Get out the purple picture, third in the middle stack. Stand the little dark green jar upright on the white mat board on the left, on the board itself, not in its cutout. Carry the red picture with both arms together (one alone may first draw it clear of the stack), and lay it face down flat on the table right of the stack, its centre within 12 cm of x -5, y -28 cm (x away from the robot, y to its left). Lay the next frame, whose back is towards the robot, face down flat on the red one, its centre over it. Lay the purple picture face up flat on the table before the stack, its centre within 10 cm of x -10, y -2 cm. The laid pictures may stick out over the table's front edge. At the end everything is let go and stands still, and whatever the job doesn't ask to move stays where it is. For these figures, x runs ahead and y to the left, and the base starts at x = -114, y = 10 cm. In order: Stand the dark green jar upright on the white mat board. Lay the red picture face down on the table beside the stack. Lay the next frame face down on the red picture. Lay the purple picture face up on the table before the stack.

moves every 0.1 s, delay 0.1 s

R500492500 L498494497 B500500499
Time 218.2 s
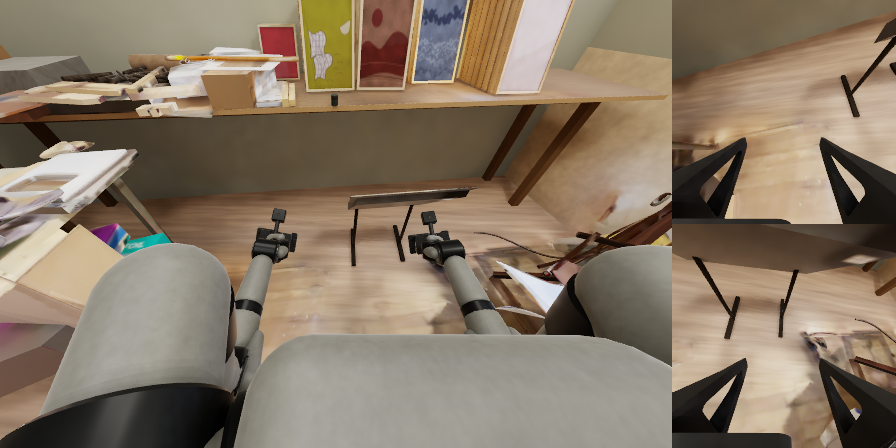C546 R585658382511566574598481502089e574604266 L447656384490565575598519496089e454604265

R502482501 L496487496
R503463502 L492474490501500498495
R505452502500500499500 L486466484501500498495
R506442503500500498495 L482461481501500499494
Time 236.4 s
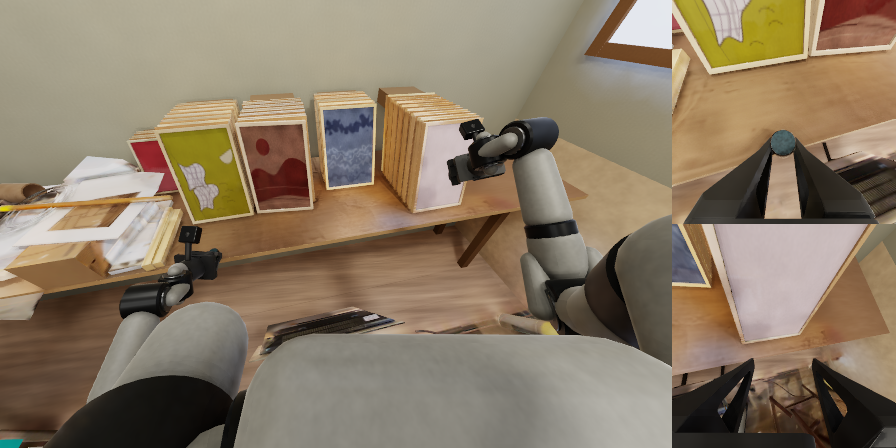C545 R591585382519571568596472502072e591580283 L408633348504557582600499496025e432597226

L498499500500500500476
L499496500
L500494500
L500486499
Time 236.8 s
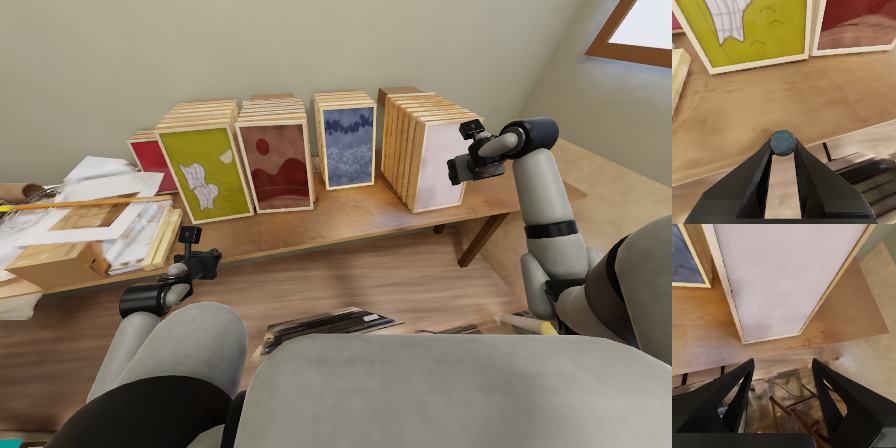C545 R591585382519571568596472502072e591580283 L408634348504557582600499496025e432597226

L499479498
L502469497
L503468494
L502473494
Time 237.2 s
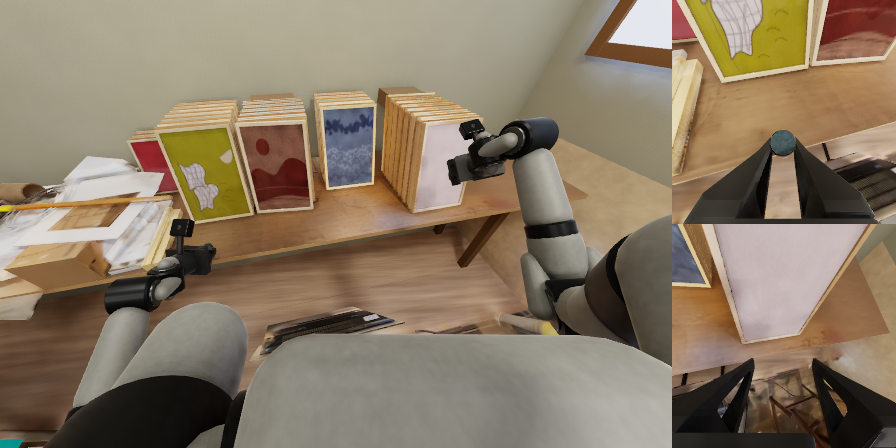C545 R591585382519571568596472502072e591580283 L407622347503556583600499497025e432596226

L503483495
L504494496
L503498498
L503500498
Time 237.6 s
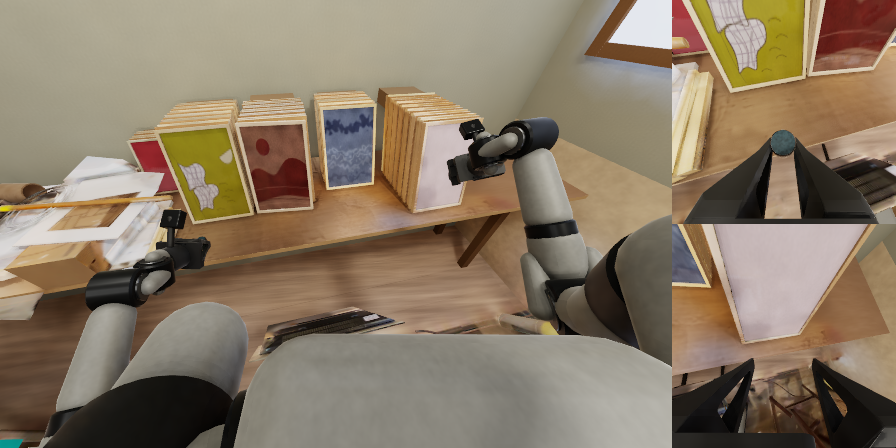C545 R591585382519571568596472502072e591580283 L407618346503556583600500497025e431596226

L503500499
L503500499
L502500499
L502500499
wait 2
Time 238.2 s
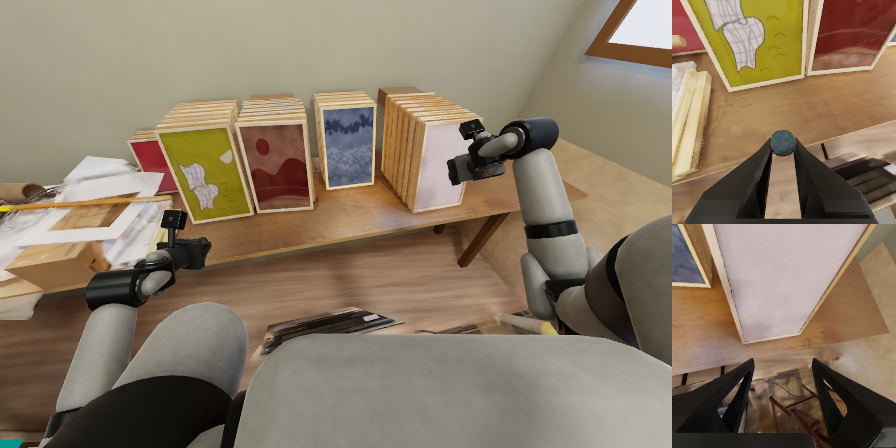C545 R591585382519571568596472502072e591580283 L407618346504557582600499496025e431596226

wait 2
L494492499
L489485499500499500490
L474475501500496501490
L464470502500494500490
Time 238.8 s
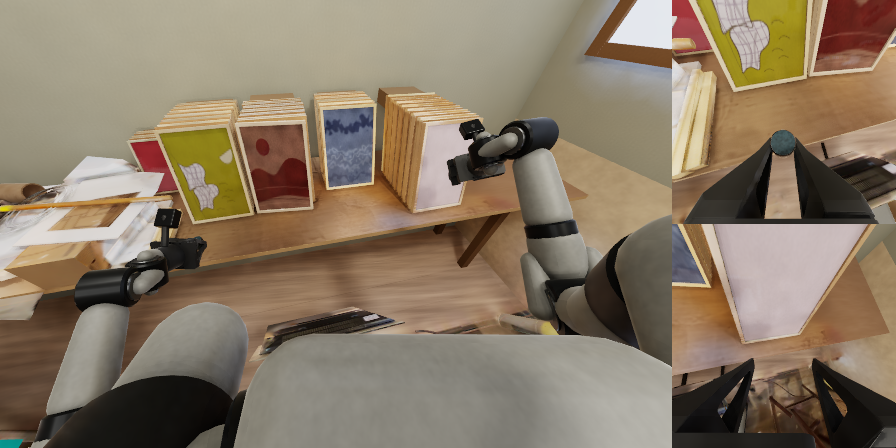C545 R591585382519571568596472502072e591580283 L404615345503558582600498498025e430595227

L458470505501493501490
L462480504500493501490
L464485503500494500490
L473489503501495500490
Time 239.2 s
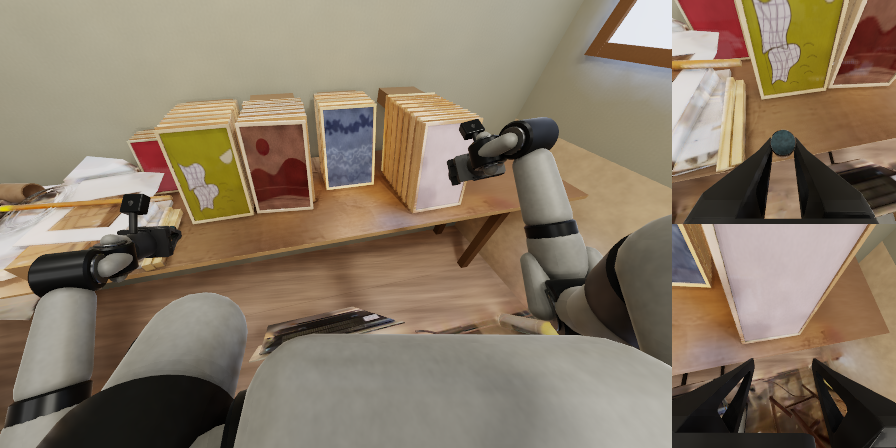C545 R591585382519571568596472502072e591580283 L389606346495558582600499507025e426592232

L471489503501494501490
L467491503500493501490
L460491503499492500490
L471491503500494501490
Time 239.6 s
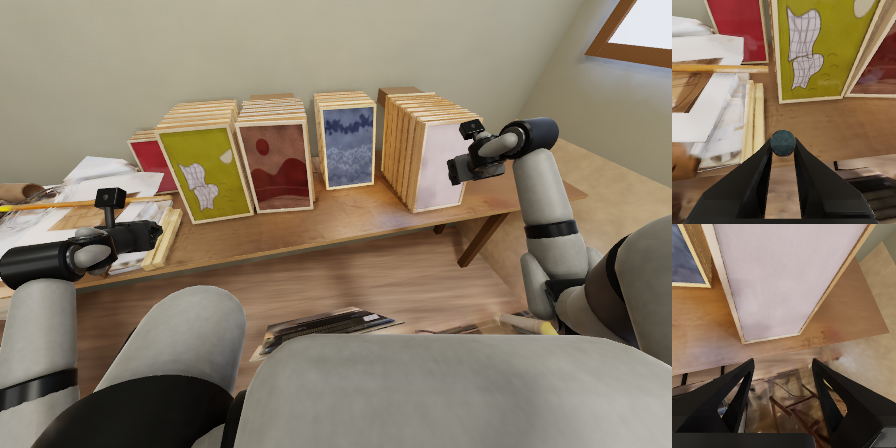C545 R591585382519571568596472502072e591580283 L377603347489557581599498515025e424590236

L470491504500494501490
L465493503500492501490
L458491503500491502490
L472492504500494501490
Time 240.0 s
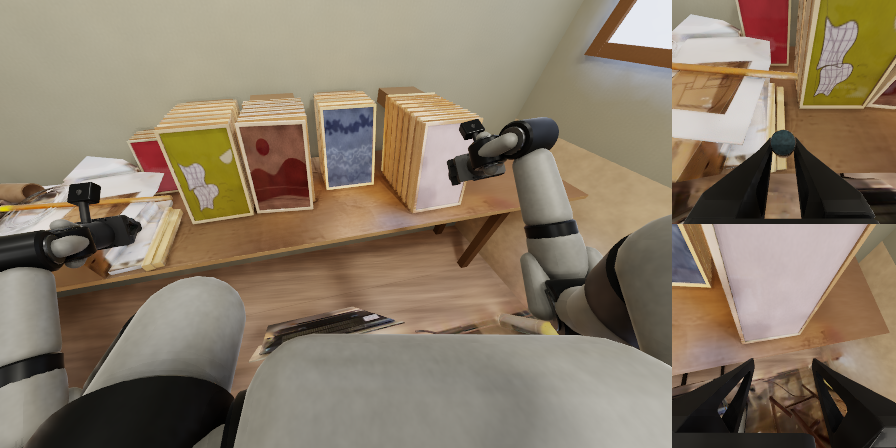C545 R591585382519571568596472502072e591580283 L364601347481558580597498524025e421587241

L471491504501494501490
L466492504500493501490
L458492503500491502490
L470490504501494502490
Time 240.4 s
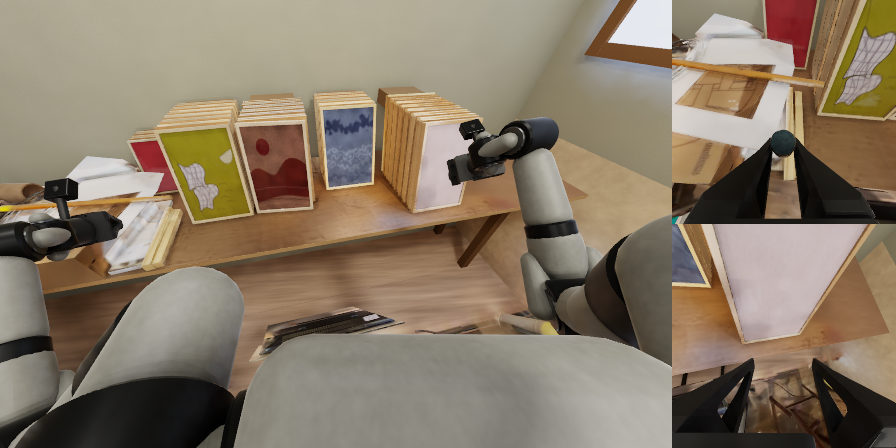C545 R591585382519571568596472502072e591580283 L354600348475558578595498532025e418584246

L471491503501495502490
L465495502500494502490
L459495501500492501490
L472492503501495501490
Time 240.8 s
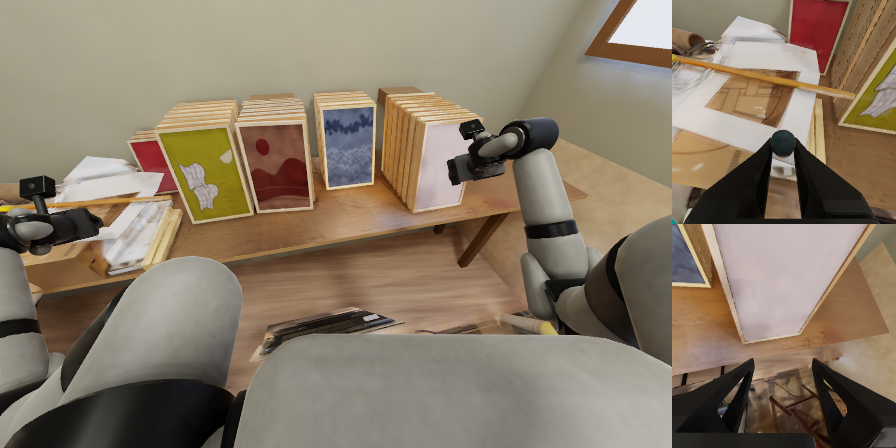C545 R591585382519571568596472502072e591580283 L339599348468558575591498541025e415578252

L474492502501497502490
L474499500500497502490
L474502498499496501490
L480499500
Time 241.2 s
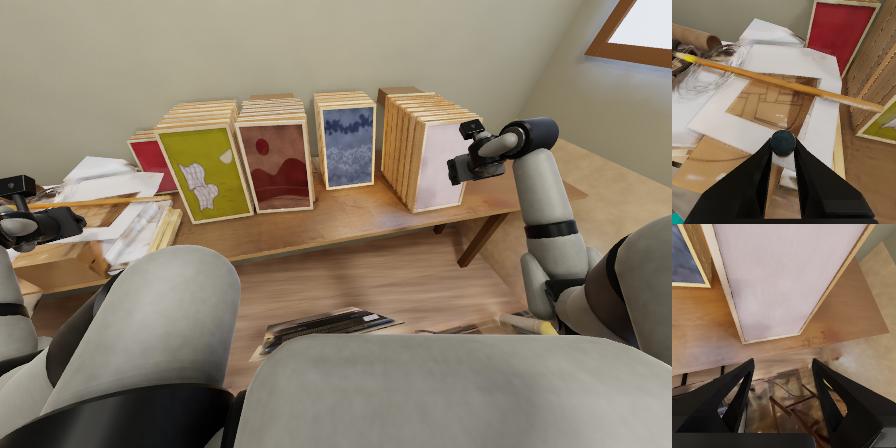C545 R591585382519571568596472502072e591580283 L331599348464558573589498545025e413573257

L483495502501498502490
L486494501
L489498501
L489499499
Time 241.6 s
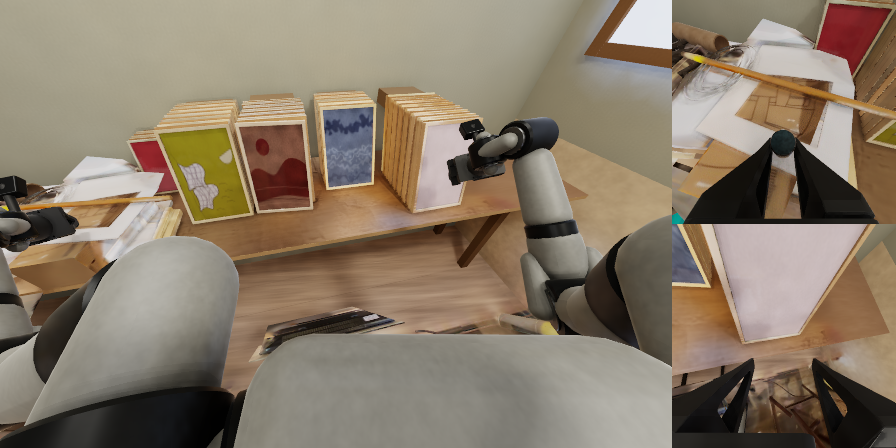C545 R591585382519571568596472502072e591580283 L326600349462557573588499547025e412569261

L490499499
L491498500
L491498500500499501490
L491498500
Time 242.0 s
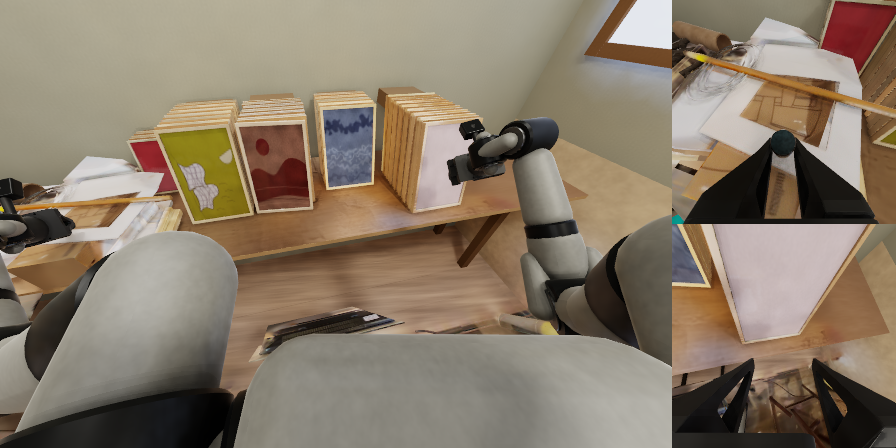C545 R591585382519571568596472502072e591580283 L323601348462558572588498547025e411567263

L494497500
L497496500
L498496500
L498498500
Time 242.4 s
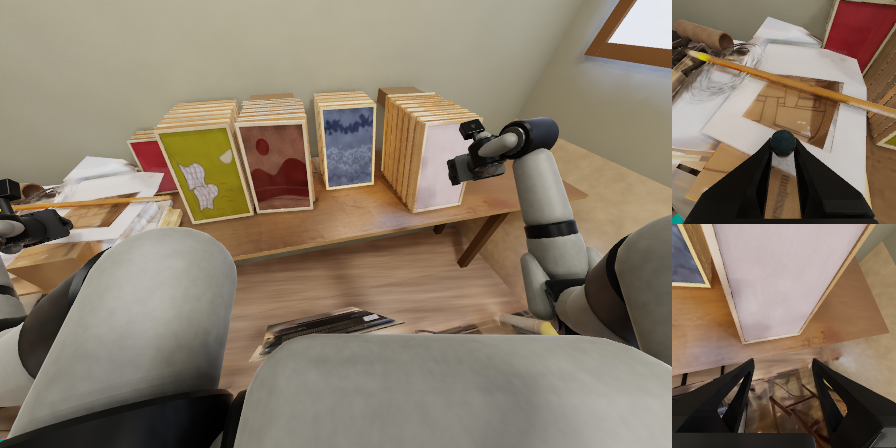C545 R591585382519571568596472502072e591580283 L322601348462558572588498548025e411565264

L498498499
L498498499
L498498500
L498498500
L499498500
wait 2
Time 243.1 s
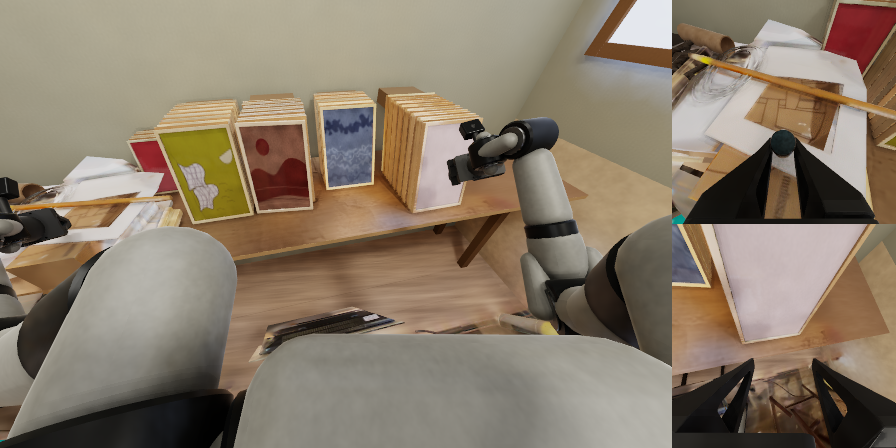C545 R591585382519571568596472502072e591580283 L321600348461557572588499548025e411565264

hold
L499503500
L498506500
L499507500
L499505502
L500505502
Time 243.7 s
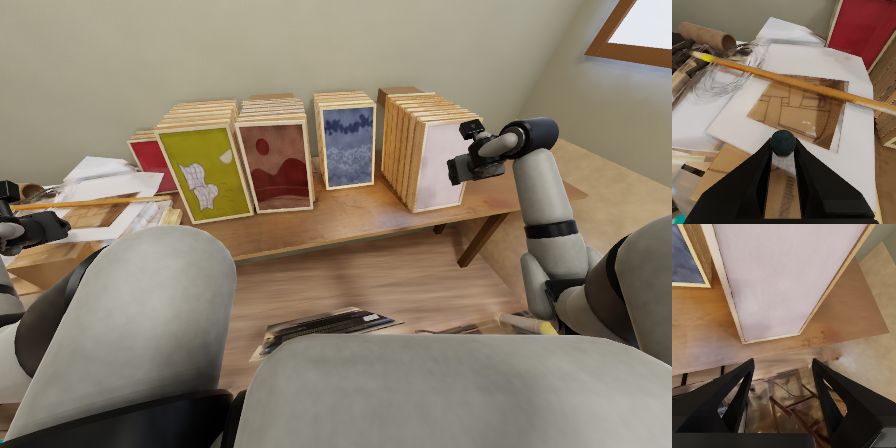C545 R591585382519571568596472502072e591580283 L320602348460557572588501548025e411565265

L500506502
L501507502
L501506501
L502505502
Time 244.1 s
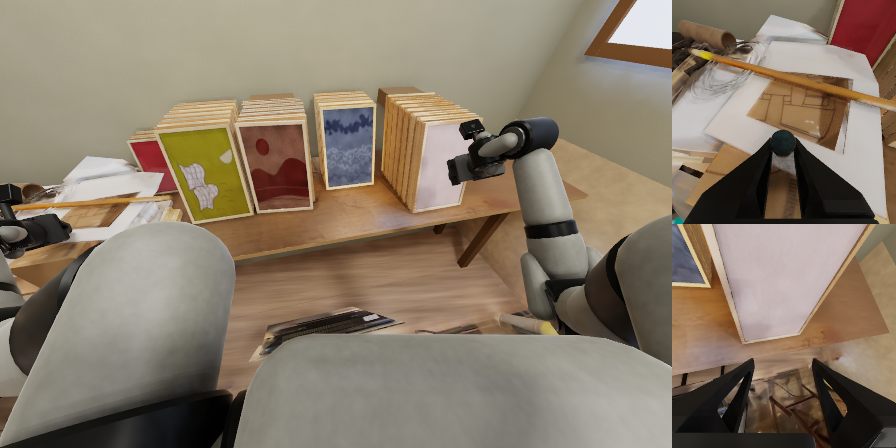C545 R591585382519571568596472502072e591580283 L319604348460557572588500548025e411564266

L502506502
L503507502
L503508502
L502508502
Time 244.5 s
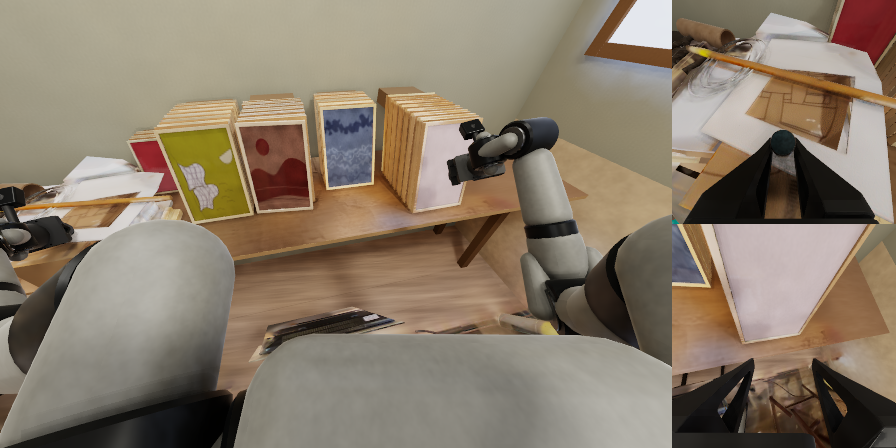C545 R591585382519571568596472502072e591580283 L319606348460557572588500548025e412564267

L502507502
L502506502
L503508502
L504509501
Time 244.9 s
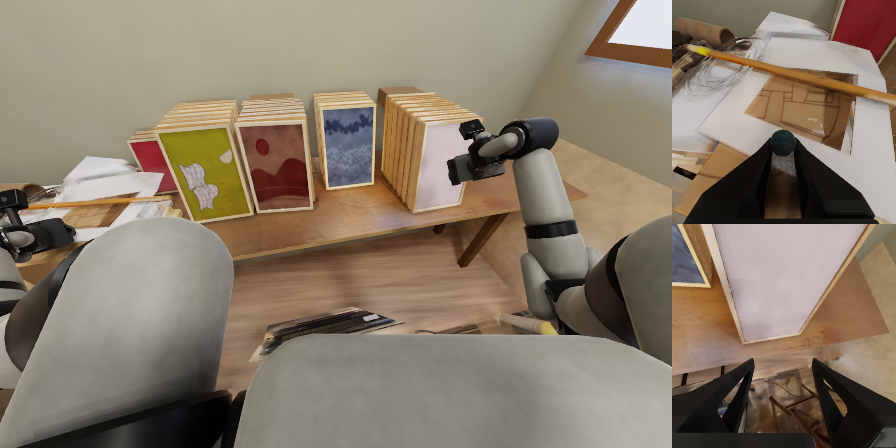C545 R591585382519571568596472502072e591580283 L318607348460556572588501548025e412563268

L504511501
L504509501
L500500500500500500490
L500500500
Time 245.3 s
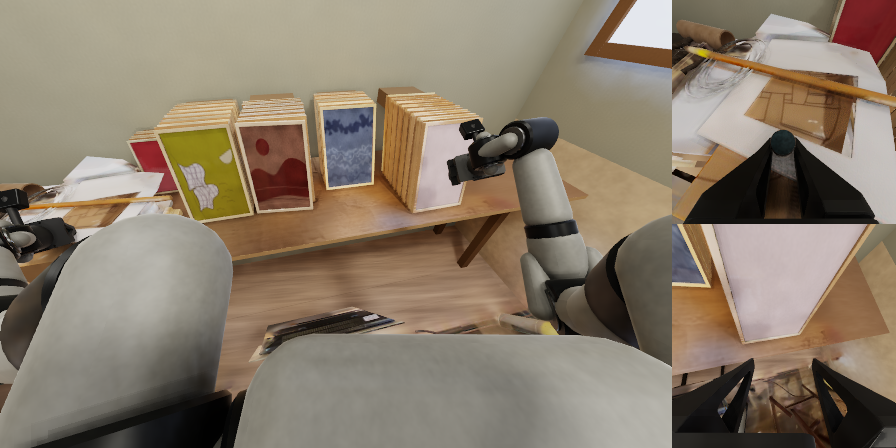C545 R591585382519571568596472502072e591580283 L318607349460556573588501548025e412563269

hold
hold
L501502500
L501502500
L501503499500500499523
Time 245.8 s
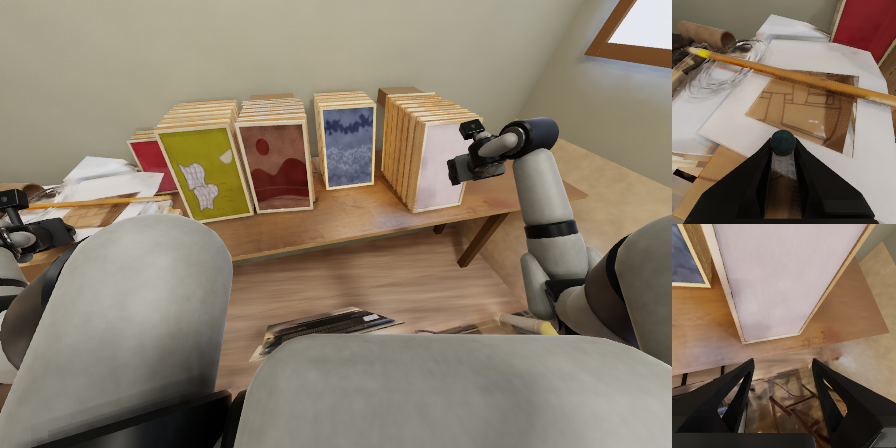C545 R591585382519571568596472502072e591580283 L318607348459555573588501548025e412563269

L502503499500500499523
L501502500500500499521
hold
L500498501
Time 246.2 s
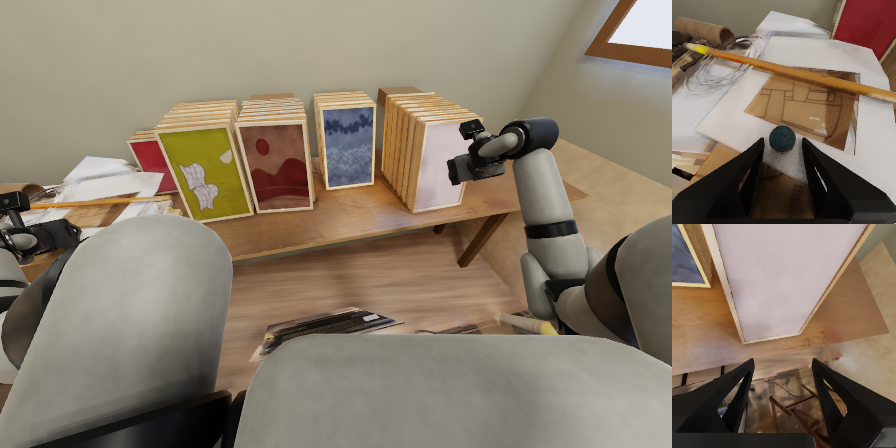C545 R591585382519571568596472502072e591580283 L318609348460556572588500548046e412563269

L500496502
L500497501
R493498501499499500500 L502494497
R487497501500498500500 L504492494
R474493503500495500500 L507485487
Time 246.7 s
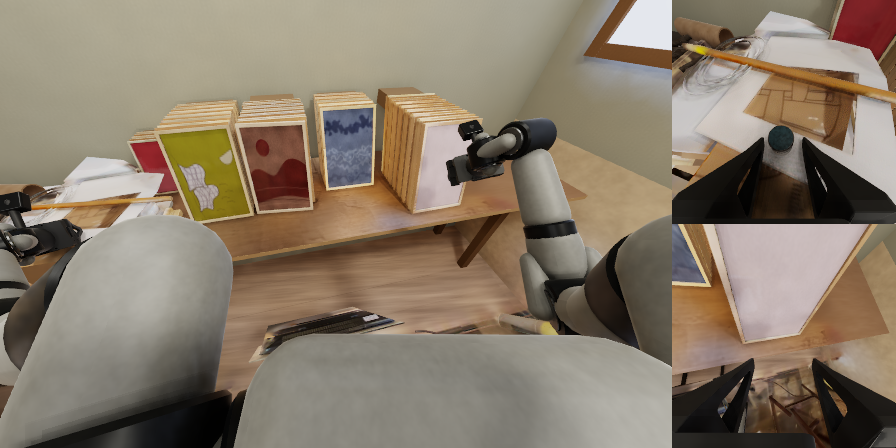C545 R589585382519572567596472503072e590580283 L319607348460556573588500548046e412565266

R466493504501492501500 L509483481
R472494504501493501500 L506491483
R475492506502492501500 L512490488496503501500
R469494507501488501500 L519481491496506500500
